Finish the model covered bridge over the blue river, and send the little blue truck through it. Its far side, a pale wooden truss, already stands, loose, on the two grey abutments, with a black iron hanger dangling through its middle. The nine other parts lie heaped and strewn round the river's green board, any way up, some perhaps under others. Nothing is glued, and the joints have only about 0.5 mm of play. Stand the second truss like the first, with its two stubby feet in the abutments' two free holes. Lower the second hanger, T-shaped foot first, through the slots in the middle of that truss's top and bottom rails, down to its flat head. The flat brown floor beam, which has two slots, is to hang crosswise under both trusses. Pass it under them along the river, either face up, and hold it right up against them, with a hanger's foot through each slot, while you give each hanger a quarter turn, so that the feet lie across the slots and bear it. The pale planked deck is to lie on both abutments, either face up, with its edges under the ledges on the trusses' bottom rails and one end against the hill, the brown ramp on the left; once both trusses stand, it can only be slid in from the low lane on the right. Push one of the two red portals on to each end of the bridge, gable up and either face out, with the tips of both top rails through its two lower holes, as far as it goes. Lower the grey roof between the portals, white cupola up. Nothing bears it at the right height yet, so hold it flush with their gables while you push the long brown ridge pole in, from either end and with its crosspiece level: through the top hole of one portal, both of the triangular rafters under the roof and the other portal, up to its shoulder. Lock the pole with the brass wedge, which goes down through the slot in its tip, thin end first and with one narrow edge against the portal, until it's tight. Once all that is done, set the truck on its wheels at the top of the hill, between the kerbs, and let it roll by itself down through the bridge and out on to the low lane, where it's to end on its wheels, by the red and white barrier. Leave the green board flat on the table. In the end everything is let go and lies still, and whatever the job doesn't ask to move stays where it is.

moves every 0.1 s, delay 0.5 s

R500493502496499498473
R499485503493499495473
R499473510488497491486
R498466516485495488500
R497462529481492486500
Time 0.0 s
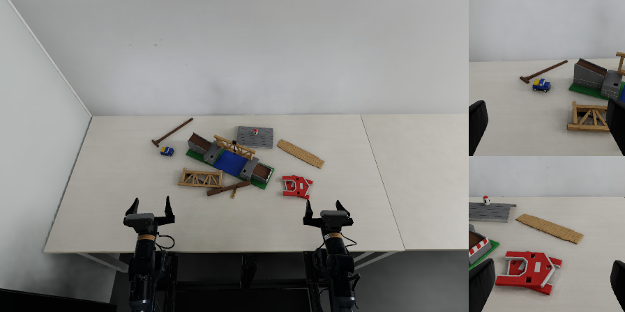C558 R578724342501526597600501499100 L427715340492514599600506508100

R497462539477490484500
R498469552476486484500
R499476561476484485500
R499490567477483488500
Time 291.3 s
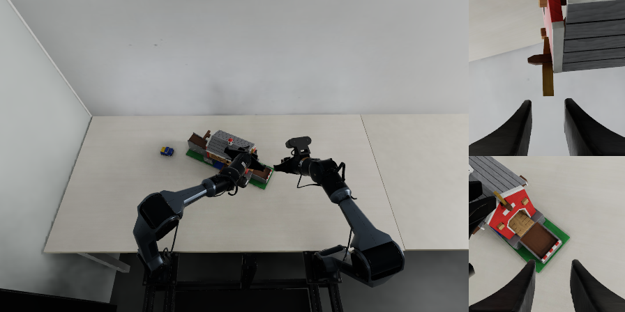C558 R546708375473576559596514525030 L515717392537549579412492546027

L458481522488482464509
L457481521490482463500
L456480521491483462500
L456481519491483461500
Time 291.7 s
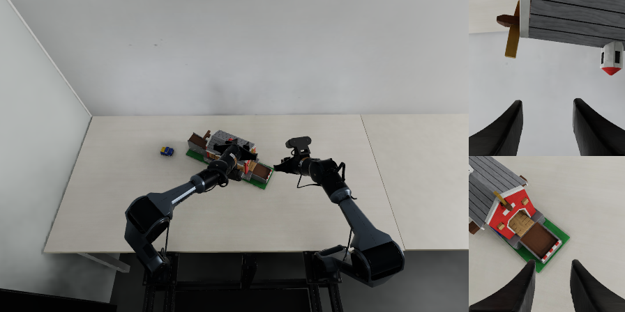C558 R546708375473576559596514525030 L504709397535547581406514532051

L456483518492484461500
L456488516492484461500
L456492516491485460500
L457499515491485460500
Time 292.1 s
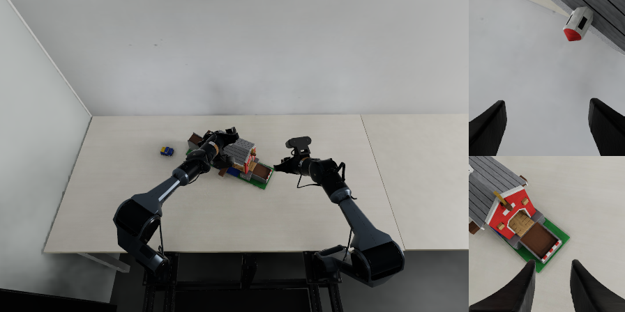C558 R546708375473576559596514525030 L489701405534542584415552508069

L458503514490486460500
L460511513490487461500
L461519513489487460500
L462530513487487460500
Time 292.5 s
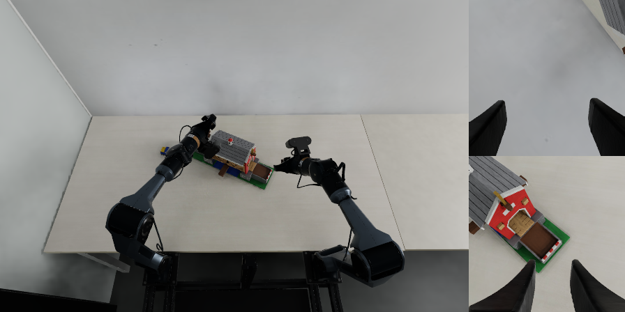C558 R546708375473576559596514525030 L474696411532535588439579491069

L462537513486487460500
L464543511485487460500
L466547509485487460500
L467552506485486460500
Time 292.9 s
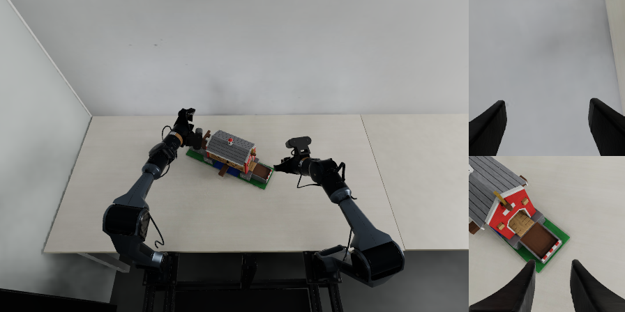C558 R546708375473576559596514525030 L456695416529529591486596475069

L468555503485486460500
L469556500486485460500
L469555498486485460500
L469552496487484461500
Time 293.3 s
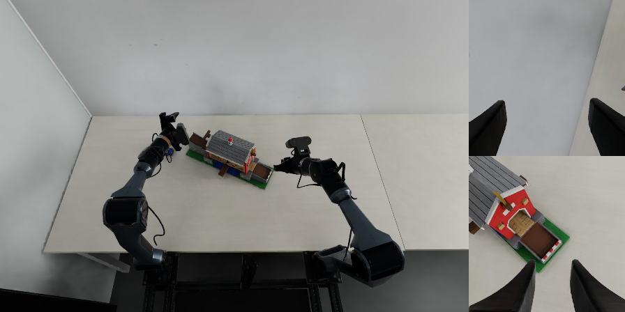C558 R546708375473576559596514525030 L444705419526530592524590464069

L469550493488483462500
L472544492490484465500
L475540492492484468500
L480533494494487474500
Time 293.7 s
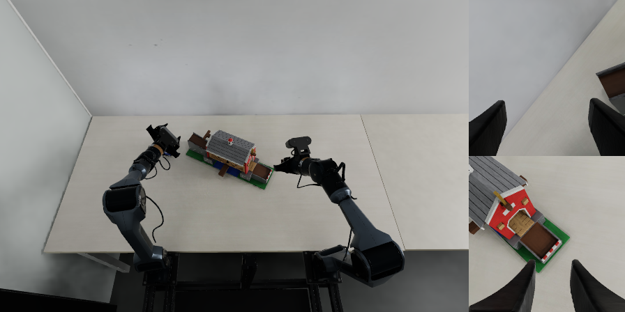C558 R546708375473576559596514525030 L431724420524535591568561459069

L484529496495489478500
L491523500497493486500
L497519504499495491500
L500512504500497495500
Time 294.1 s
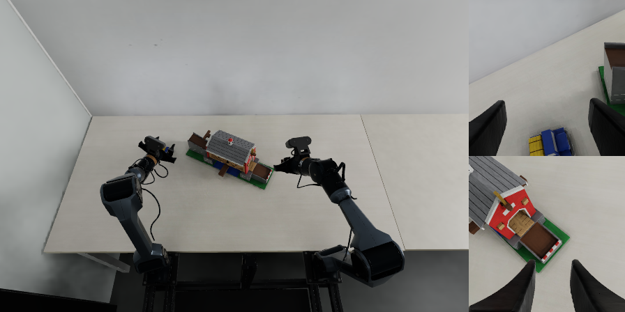C558 R546708375473576559596514525030 L421740417521538590591525468069

L500506504501498496500
L501501504502499498500
L501500504
L501500504
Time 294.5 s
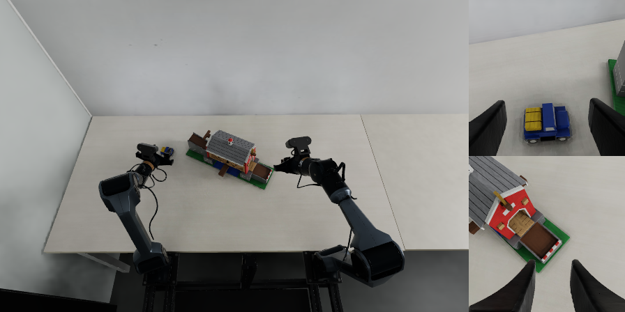C558 R546708375473576559596514525030 L416748415519539590597505478069

L501501503
L501500503
L501500502
hold
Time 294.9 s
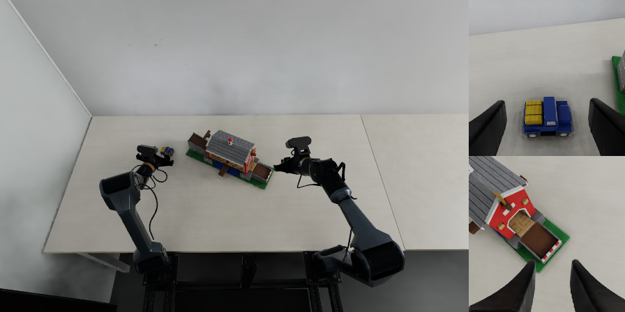C558 R546708375473576559596514525030 L415751415518540590598502479069

hold
hold
hold
L501507506
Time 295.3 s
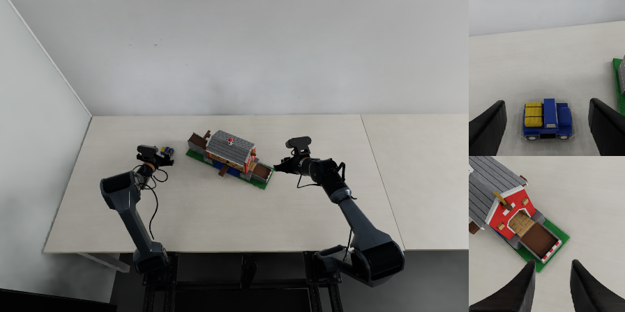C558 R546708375473576559596514525030 L415751416518538591598501480069

L502514511
L502513510
L502512508
L502510507
L502510507
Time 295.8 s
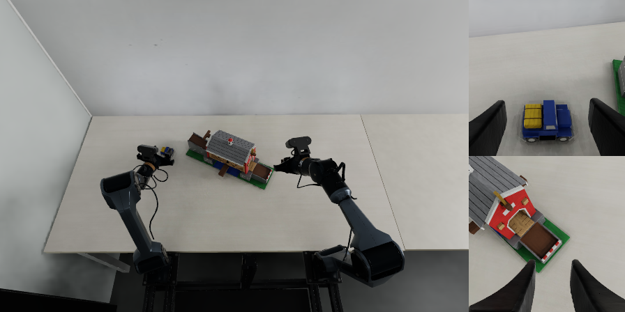C558 R546708375473576559596514525030 L416751417518538591598501480069

L501509506
L501508506
L501505504
L501505504
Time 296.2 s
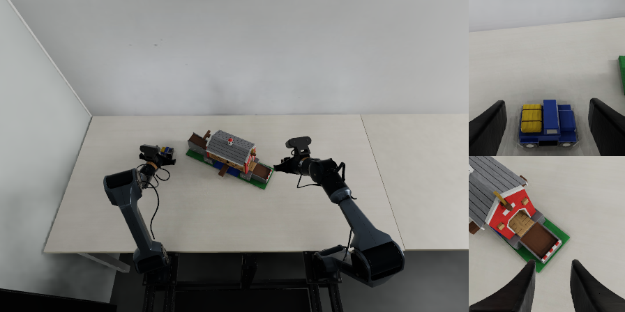C558 R546708375473576559596514525030 L416756420518538591598501480069

L501506504
L501506504
L500504502
hold
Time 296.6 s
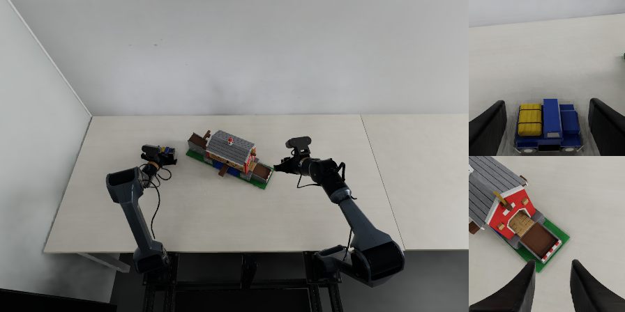C558 R546708375473576559596514525030 L417759422518538591598501480069

hold
hold
L500499500500500499460
L500499500500500499460
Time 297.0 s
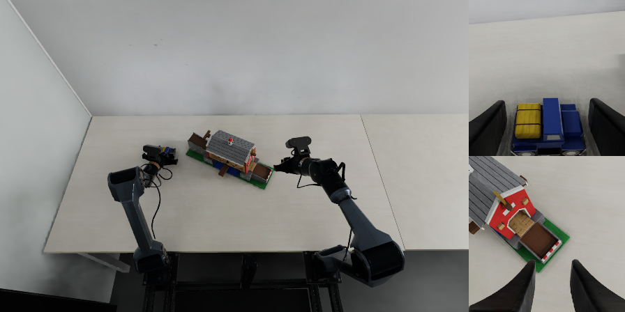C558 R546708375473576559596514525030 L417761423518538591598501480069

L500499500500500499460
L500499500500500500460
L500499500500500500460
L500500500500500500460
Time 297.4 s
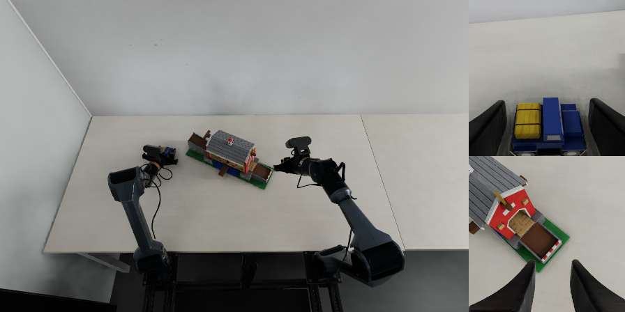C558 R546708375473576559596514525030 L417761423518538591598501480069

hold
hold
hold
hold
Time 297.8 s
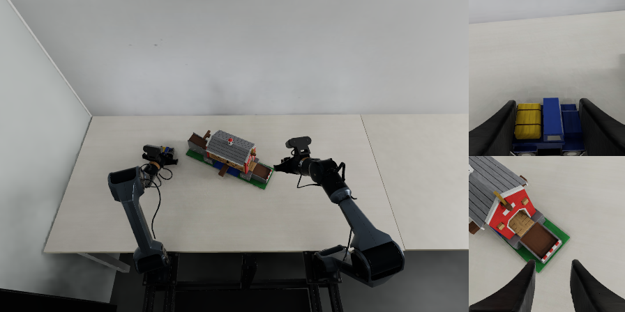C558 R546708375473576559596514525030 L417761423518538591598501480052

L500494500
L500489500
L500483500
L501477500
L507471502501502502490
L513467504501503504490
L526461508503506507490
L536456512505508509490
L547454513507510511490
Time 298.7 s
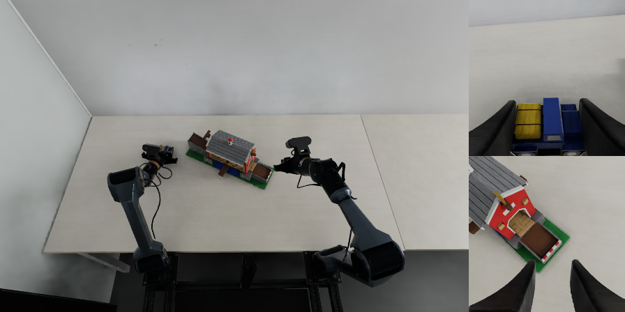C558 R546708375473576559596514525030 L417758424518538591598500481052

L554455512507511512490
L553467507505510512490
L547477504503508510490
L537485501502506508490
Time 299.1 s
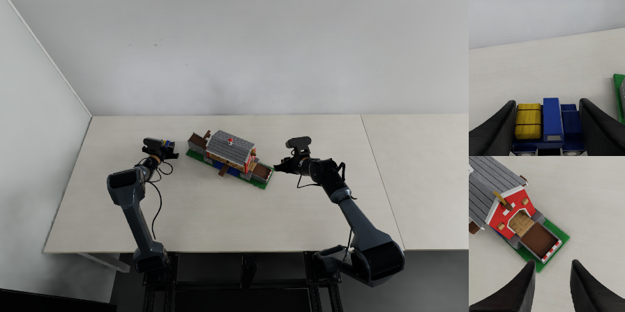C558 R546708375473576559596514525030 L422748426519537591597504477052

L531491500501505507490
L526494500501504506490
L523496500501503505490
L515495500501502503490
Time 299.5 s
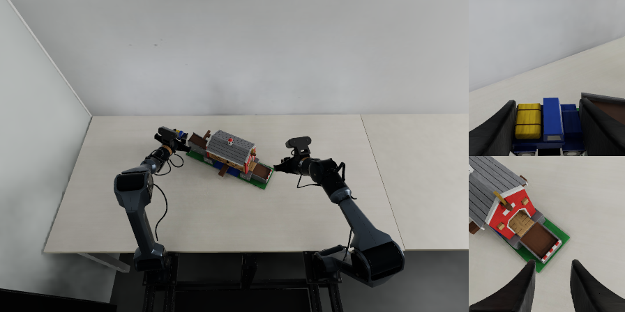C558 R546708375473576559596514525030 L439737429527534590592517465052

L509499501
L505503501501500502490
L504505501
L503507500
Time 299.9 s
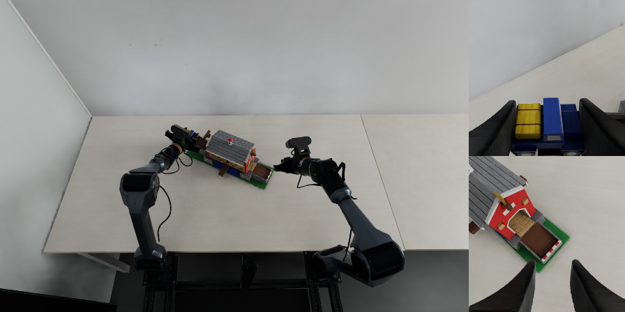C558 R546708375473576559596514525030 L450736429531537588588524459052

L502507500
L502507500
L502508499
L502508499
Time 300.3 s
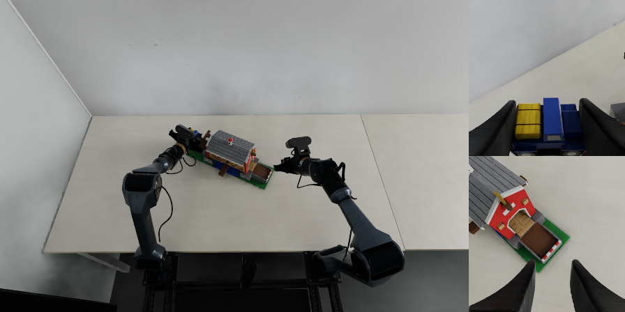C558 R546708375473576559596514525030 L454737429532537587587526458052

L502505499
L502503498
L502502498
L502501498
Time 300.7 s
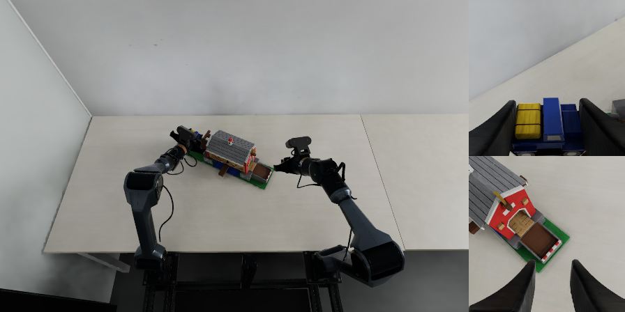C558 R546708375473576559596514525030 L454739430531537588587527458052

L501502498
L501502498
L501501498
hold
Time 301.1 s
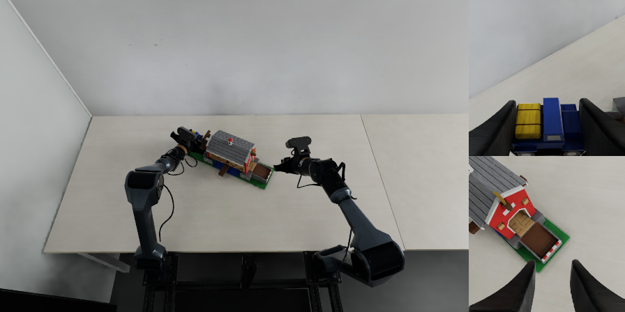C558 R546708375473576559596514525030 L454740430531537588587527458052

hold
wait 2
L500502500
L500504500
L500504500
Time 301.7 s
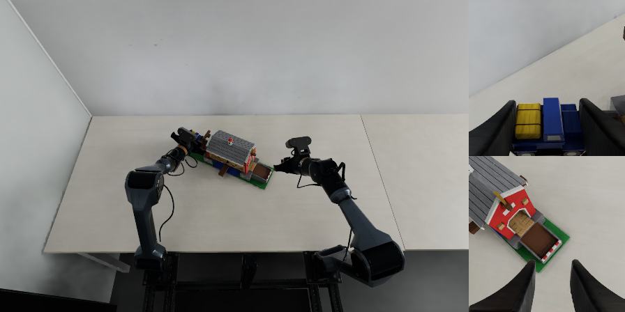C558 R546708375473576559596514525030 L454741430531537588586527458052

L500505500
L500505500
L500505500
L500505500
L500505500
L500505500
L500505500
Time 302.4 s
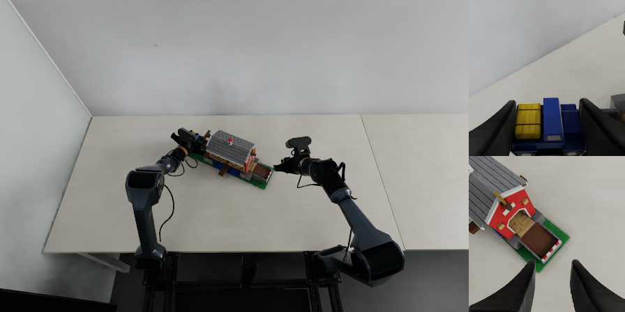C558 R546708375473576559596514525030 L454742430531536588586527458052

L500503500
L500502500
hold
hold
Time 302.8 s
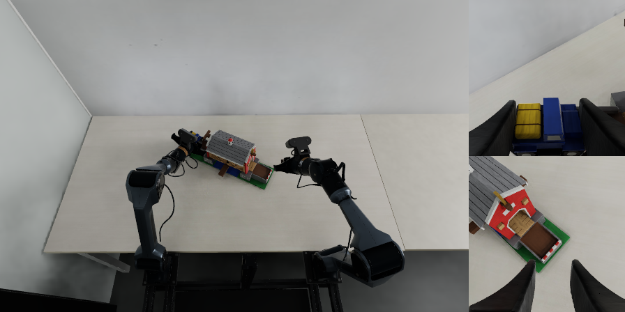C558 R546708375473576559596514525030 L454743430531536588586527458052

L500501500500501500514
L500501500500501500508
L500501500499500500505
L499502500
L499502500
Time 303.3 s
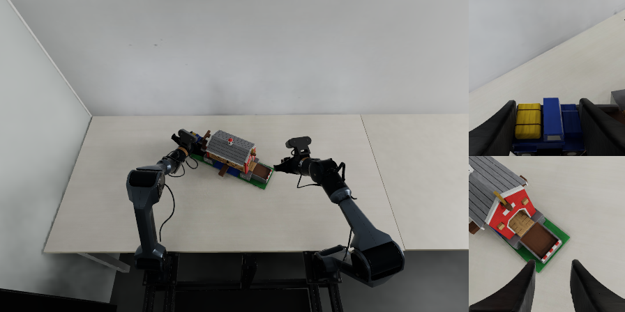C558 R546708375473576559596514525030 L454744430531537588586527458052

L499502500
L496498494
L494494489
L493490485
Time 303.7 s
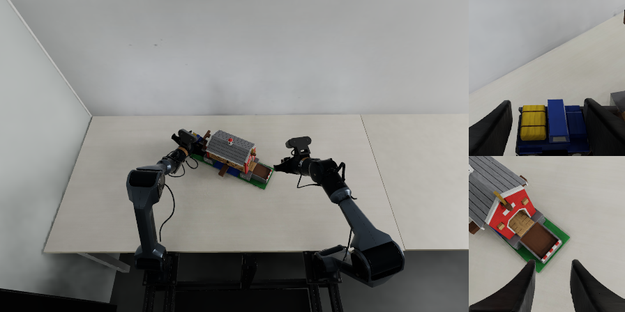C558 R546708375473576559596514525030 L455743430532536588587527458060

L493487483
L492486483
L493486482
L493486483
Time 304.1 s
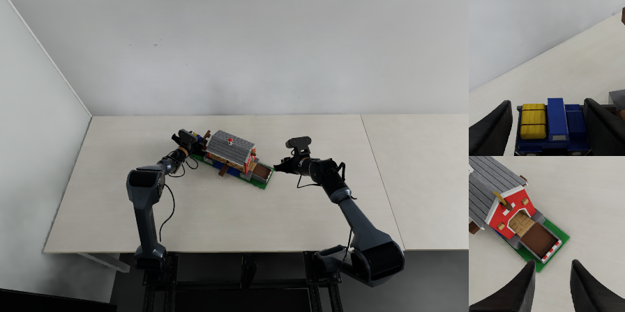C558 R546708375473576559596514525030 L455744429532537587586527457059

L493486483
L496489488
L497493493
L499495497
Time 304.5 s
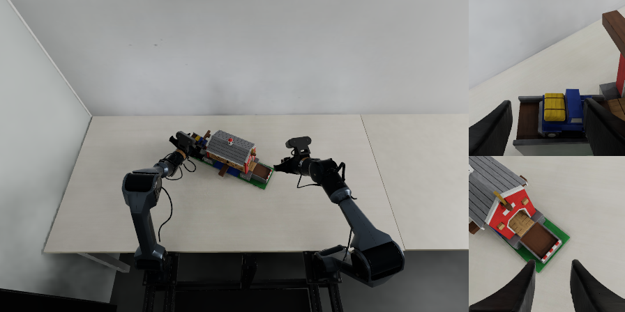C558 R546708375473576559596514525030 L453741424532538587586527457059

L499496498
L499496498
L499496498
L499497499
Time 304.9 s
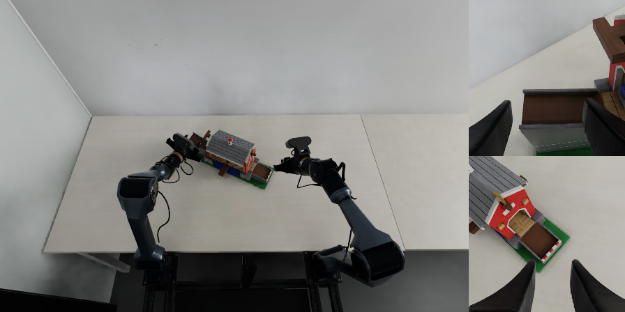C558 R546708375473576559596514525030 L452738419532538587586527457059

L500498500
hold
hold
hold
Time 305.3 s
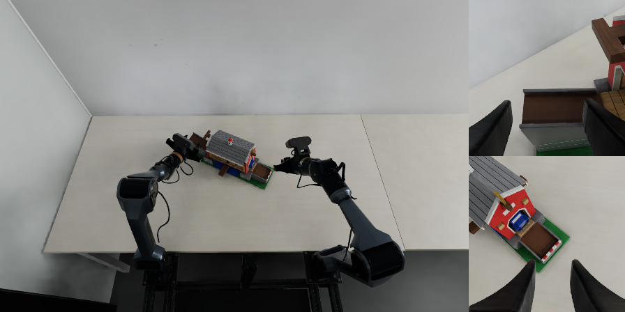C558 R546708375473576559596514525030 L452737419532538587586527457059

hold
hold
hold
hold
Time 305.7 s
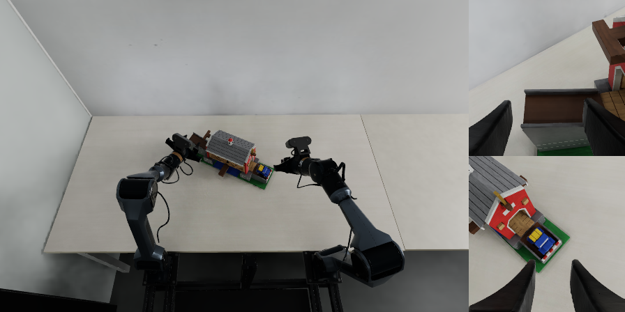C558 R546708375473576559596514525030 L451737419532537587586527457059

hold
hold
hold
hold
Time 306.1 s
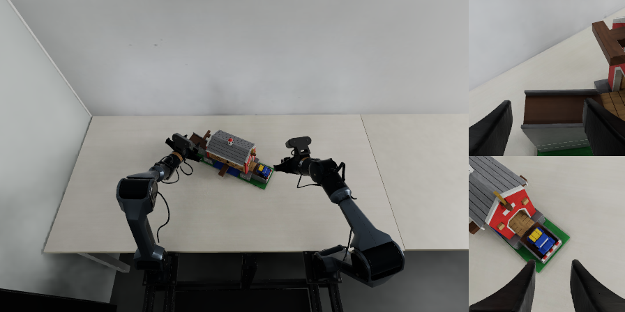C558 R546708375473576559596514525030 L451737419532537587586527457059

hold
hold
hold
hold
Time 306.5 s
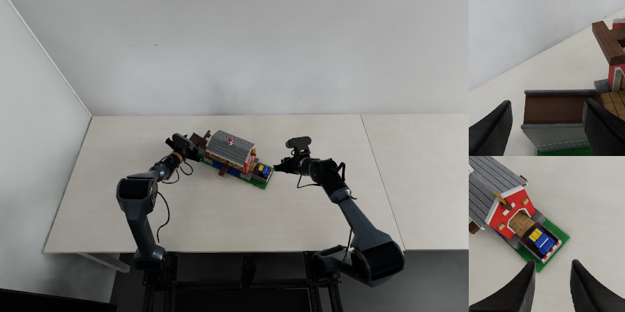C558 R546708375473576559596514525030 L451737419532537587586527457059

done
